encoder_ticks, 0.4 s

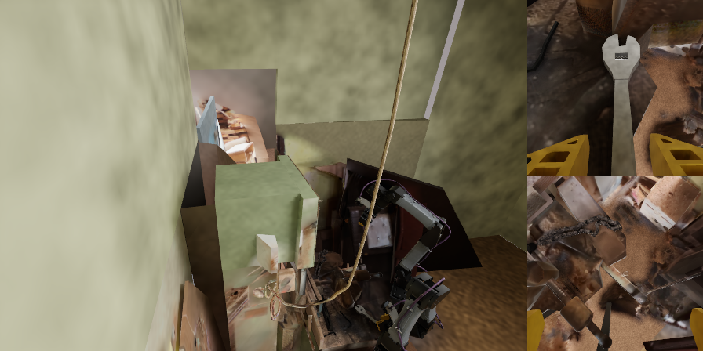R joints -12 76 99 -83 -6 -12, 274 -270 382, 50 0 -86, 2 -100 1, 93. L joints -115 107 29 -27 -53 -106, 49 26 41, 79 -20 -59, -26 -96 -3, 36. Camera 82 961 1201, 52 -73 -44, -81 -58 0
1915,2915,3171,1104,1980,1913,93,741,3261,2382,1739,1450,842,36

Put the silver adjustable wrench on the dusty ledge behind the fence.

1915,2915,3171,1104,1980,1913,93,759,3364,2363,1907,1450,869,37
